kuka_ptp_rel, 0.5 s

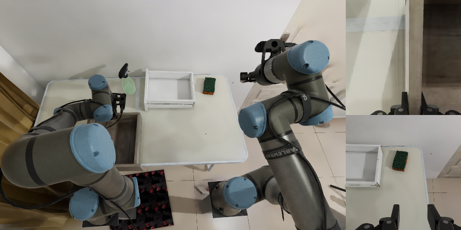R joints -74 -54 -110 -77 84 16, 373 -358 440, 51 1 -86, -2 -100 -3, 39. L joints -79 -96 -126 -46 91 103, 461 257 70, 2 0 -100, -100 4 -2, 14. Camera -84 -40 1028, 48 -2 -88, -6 -100 -1

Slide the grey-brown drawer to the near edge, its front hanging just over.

R: GRIP(39.0)
L: PTP_REL {A1 -2.51, A2 1.32, A3 -2.11, A4 2.18, A5 -0.34, A6 -5.63}
L: GRIP(0.0)
